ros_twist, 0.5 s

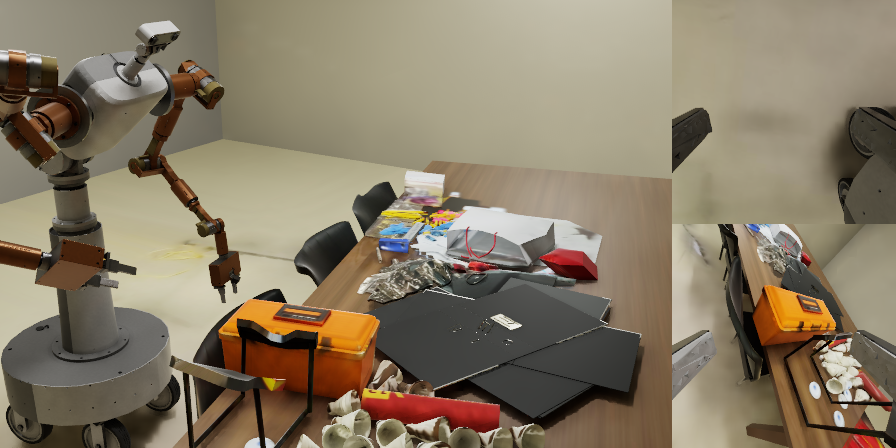R 627 -594 288, 60 68 -42, 76 -31 58, 84. L 310 442 -276, 11 -2 -99, -1 -100 2, 84. Base. Camera 1506 -1724 902, -31 89 -34, 94 33 0

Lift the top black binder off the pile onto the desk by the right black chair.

right_twist: {linear: {x: 0.039, y: 0.027, z: 0.081}, angular: {x: -0.05, y: -0.09, z: 0.09}}
right_gripper: {position: 0.084}
left_twist: {linear: {x: 0.000, y: 0.000, z: 0.000}, angular: {x: 0.00, y: 0.00, z: 0.00}}
left_gripper: {position: 0.084}
cmd_vel: {linear: {x: 0.000, y: 0.000}, angular: {z: 0.000}}
